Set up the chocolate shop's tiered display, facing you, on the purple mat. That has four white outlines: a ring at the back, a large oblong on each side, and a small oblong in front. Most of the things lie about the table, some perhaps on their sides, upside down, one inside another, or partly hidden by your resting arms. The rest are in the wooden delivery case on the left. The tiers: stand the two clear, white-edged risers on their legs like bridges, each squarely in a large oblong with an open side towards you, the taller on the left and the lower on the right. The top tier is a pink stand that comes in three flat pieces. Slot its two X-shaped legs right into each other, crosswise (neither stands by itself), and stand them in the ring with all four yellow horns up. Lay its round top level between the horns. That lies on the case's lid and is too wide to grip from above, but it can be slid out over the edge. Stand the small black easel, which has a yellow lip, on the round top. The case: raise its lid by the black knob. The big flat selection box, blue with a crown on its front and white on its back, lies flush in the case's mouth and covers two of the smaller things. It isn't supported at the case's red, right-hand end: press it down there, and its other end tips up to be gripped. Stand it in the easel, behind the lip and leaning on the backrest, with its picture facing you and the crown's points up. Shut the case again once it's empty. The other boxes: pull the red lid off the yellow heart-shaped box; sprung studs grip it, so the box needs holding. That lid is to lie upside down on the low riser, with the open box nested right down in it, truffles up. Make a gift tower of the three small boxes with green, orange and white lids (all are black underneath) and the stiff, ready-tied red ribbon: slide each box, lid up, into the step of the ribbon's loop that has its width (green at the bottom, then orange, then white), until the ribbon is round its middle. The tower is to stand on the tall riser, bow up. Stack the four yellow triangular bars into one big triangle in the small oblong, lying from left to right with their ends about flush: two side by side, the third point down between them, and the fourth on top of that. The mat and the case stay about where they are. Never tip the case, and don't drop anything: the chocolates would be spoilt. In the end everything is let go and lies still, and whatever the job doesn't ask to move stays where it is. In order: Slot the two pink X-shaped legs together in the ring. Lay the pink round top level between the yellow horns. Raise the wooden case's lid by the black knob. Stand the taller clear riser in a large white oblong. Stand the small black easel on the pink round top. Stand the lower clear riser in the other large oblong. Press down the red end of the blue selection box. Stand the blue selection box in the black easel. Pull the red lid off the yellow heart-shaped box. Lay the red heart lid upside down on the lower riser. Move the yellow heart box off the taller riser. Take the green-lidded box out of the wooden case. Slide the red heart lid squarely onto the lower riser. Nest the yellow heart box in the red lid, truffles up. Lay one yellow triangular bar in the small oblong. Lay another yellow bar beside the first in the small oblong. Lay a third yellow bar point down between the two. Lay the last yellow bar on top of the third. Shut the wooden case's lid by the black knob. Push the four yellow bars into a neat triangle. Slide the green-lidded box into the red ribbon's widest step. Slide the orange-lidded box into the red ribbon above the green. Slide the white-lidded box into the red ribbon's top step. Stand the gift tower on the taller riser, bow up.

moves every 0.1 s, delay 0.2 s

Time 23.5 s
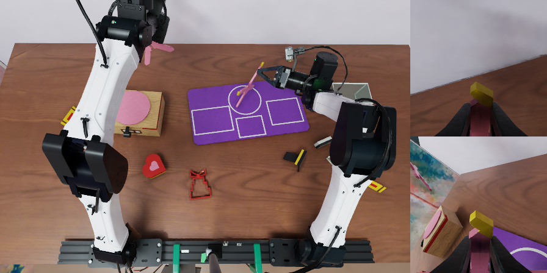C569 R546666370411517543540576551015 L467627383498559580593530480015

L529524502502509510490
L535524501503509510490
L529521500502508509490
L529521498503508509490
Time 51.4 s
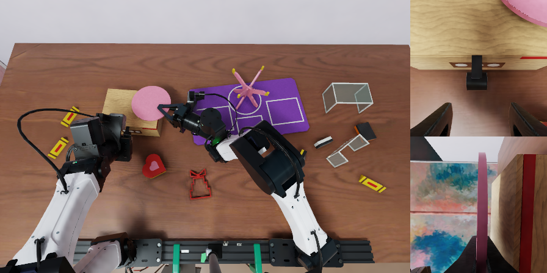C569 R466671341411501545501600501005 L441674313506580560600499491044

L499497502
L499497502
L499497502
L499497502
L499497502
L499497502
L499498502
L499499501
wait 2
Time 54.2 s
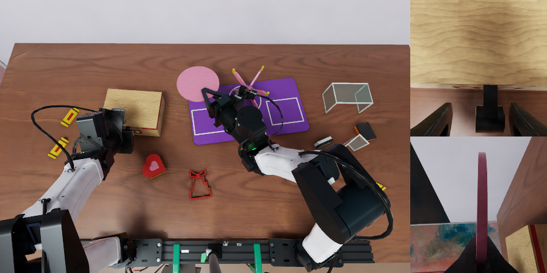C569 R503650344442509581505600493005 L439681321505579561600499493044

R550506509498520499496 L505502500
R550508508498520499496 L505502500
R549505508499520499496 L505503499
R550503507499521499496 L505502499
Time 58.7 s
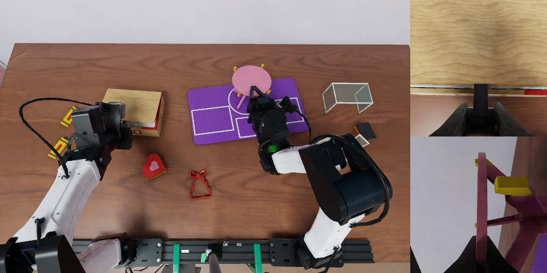C569 R540663354488514598503599486005 L441671322506577564600499492020

L501449527511500499490
L502445534512500499490
L502447536513500499490
L502452540513500499490
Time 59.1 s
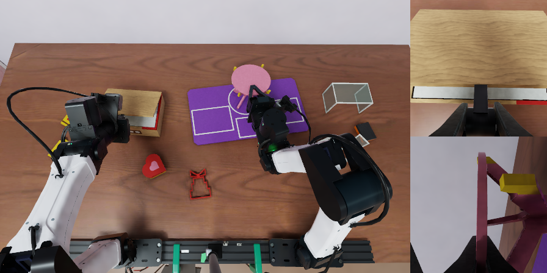C569 R540662354488514598503599487005 L441662325506575566600499493020

L502463539509500499490
L502469537508500499490
L502475539507500500490
L503479541507500500490
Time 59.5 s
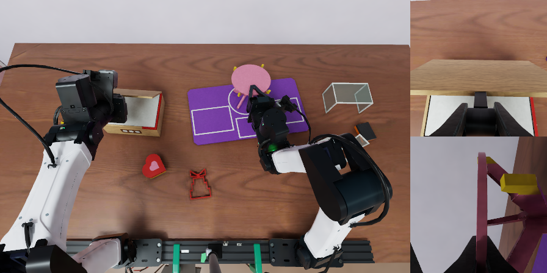C569 R540662354488514598503599487005 L442649337506567574600499493020

L502483539506500500490
L502488539505500500490
L503492541505500500490
L502494539505500500490
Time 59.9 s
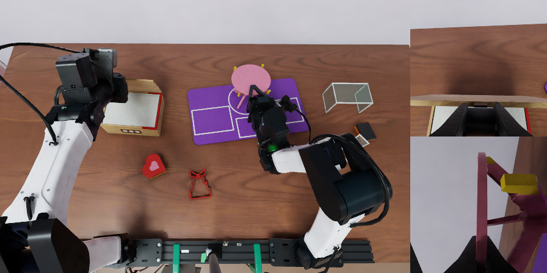C569 R540662354488514598503599487005 L443643349506561579600499493020

L502499534504500500490
L502501529503500500490
L501502526502500500490
L501503523502500500490
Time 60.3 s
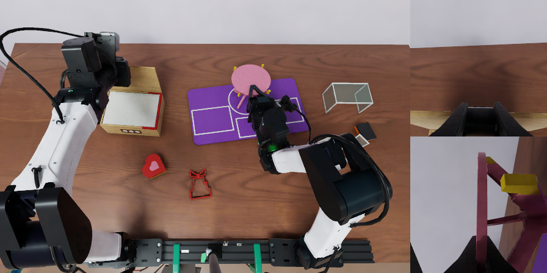C569 R540662354488514598503599487005 L443641360507555583600499493020

L501503518
L501504515
L501504513500500500490
L501504514501500500490
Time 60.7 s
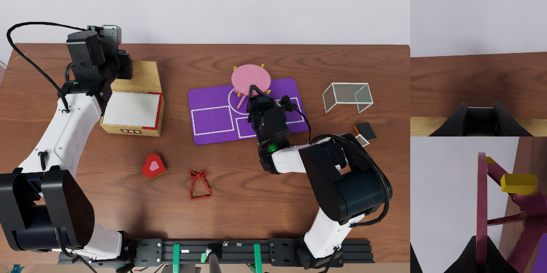C569 R540662354488514598503599487005 L444641366507553585600499493020

L501504514
L501505514
L501505513501500500490
L500504510
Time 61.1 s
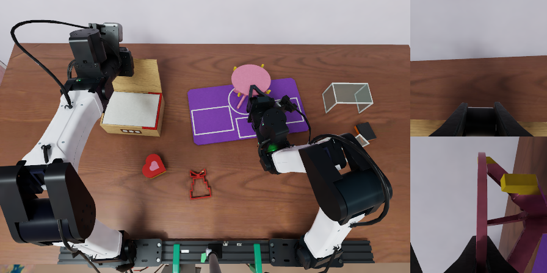C569 R540662354488514598503599487005 L444642369507552585600499493020

L500504507
L500503505
L500503505
L500503505
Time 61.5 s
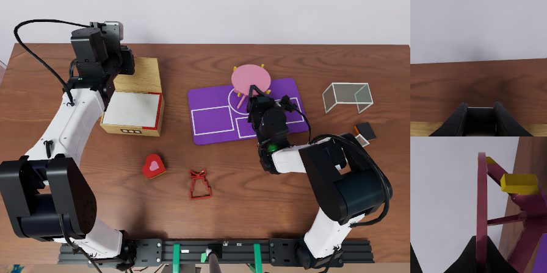C569 R540662354488514598503599487005 L444642371507551586600499493020

L500503504
L500502503
L500502501
hold
hold
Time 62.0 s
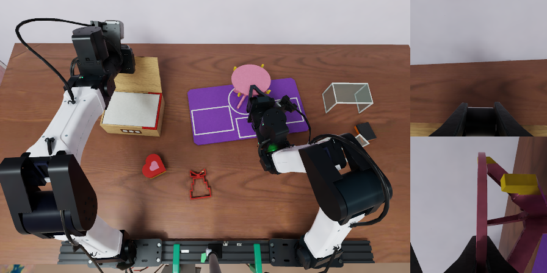C569 R540662354488514598503599487005 L444643372507550586600499493020

hold
R501500501 L500501500499500500527
R502500503 L500501500499501500527
R503500504 L500500500499501500520
R504501505 L501493501
R503503503 L501489501503501500500
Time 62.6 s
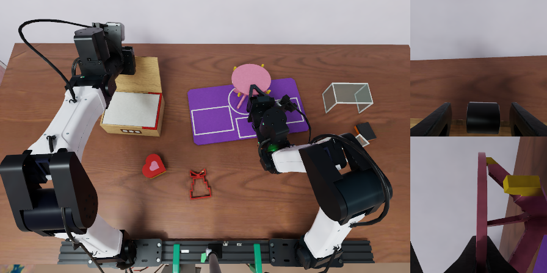C569 R540662355488513598503599487005 L444645372506553585600499494045

R502504501 L501490501503501500500
R501505500 L500486491
R500505500 L499482484502502500500
R501505500 L499482483
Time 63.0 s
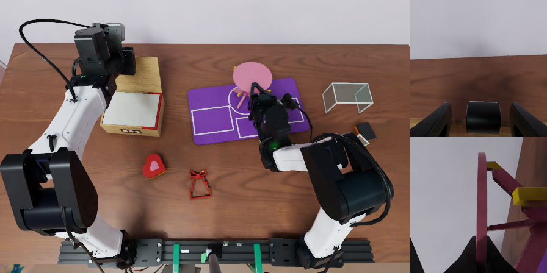C569 R541661356488512598503599488005 L444645372506553584600499494045

R501505500 L501483480
R501505500 L500492478
R500504500 L500498478
R500502500 L499499480
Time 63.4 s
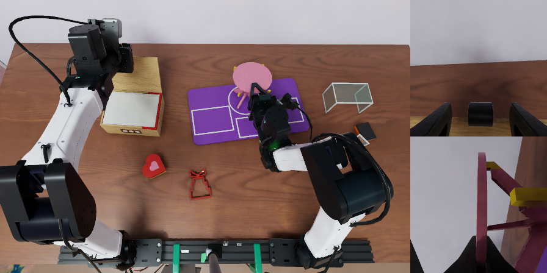C569 R541662356488513598503599487005 L444639369506550586600500493045

L498498482
L498498482
L497499483
L497499483
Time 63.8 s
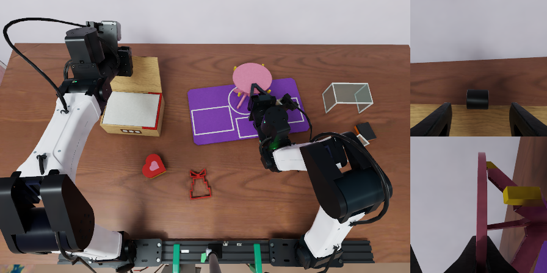C569 R541662356488513598503599487005 L445637366507551586600500493045

L497500484
L497502487
L497503489
L497505490
